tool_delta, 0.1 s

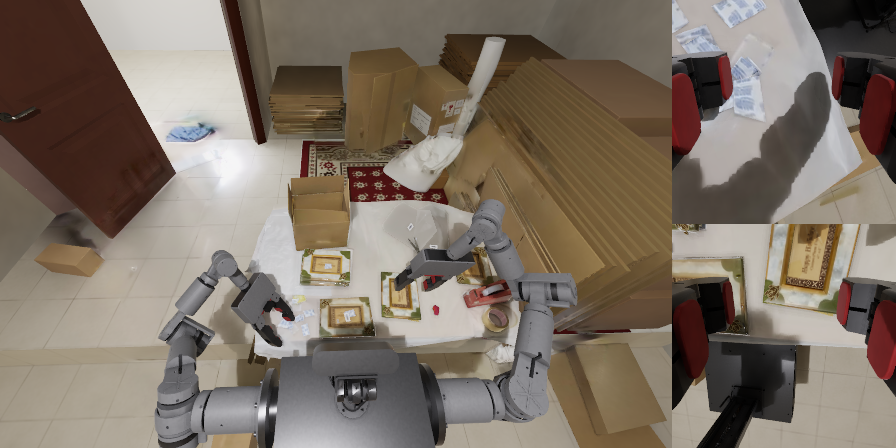R 329 997 509, -16 98 13, 99 15 5, 106. L -210 1224 405, 42 86 -28, -37 -12 -92, 106. Camera 1256, 1 77 64, 100 -2 0

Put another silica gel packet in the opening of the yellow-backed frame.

R498499502500499499499 L496501499500499498501
